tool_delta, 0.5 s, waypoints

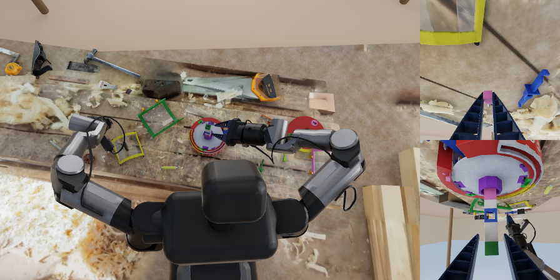R 31 1119 402, -82 51 28, -33 -1 -95, 37. L -510 1226 450, -20 93 30, -83 0 -55, 11. Camera 1271, 1 95 30, 100 -1 0

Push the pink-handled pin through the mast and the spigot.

R500499493501499499490 L500500500500500498489
